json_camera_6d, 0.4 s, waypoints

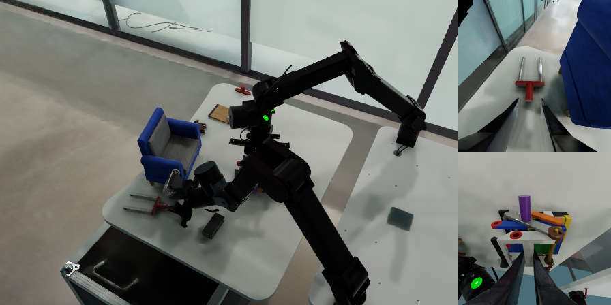R 84 37 1219, -1 79 62, 99 8 -8, 14. L -170 150 1198, -82 22 52, 21 -74 64, 36. Camera 1024, 0 -66 -75
{"right": {"position": [0.084, 0.037, 1.219], "rotation": [0.107, -0.613, 0.783, 0.994, 0.077, -0.075], "gripper": 0.014}, "left": {"position": [-0.170, 0.150, 1.198], "rotation": [-0.526, -0.636, -0.564, 0.207, -0.739, 0.641], "gripper": 0.036}}

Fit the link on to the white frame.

{"right": {"position": [0.084, 0.037, 1.219], "rotation": [0.107, -0.612, 0.783, 0.994, 0.077, -0.075], "gripper": 0.000}, "left": {"position": [-0.190, 0.157, 1.210], "rotation": [-0.530, -0.638, -0.559, 0.211, -0.737, 0.642], "gripper": 0.037}}
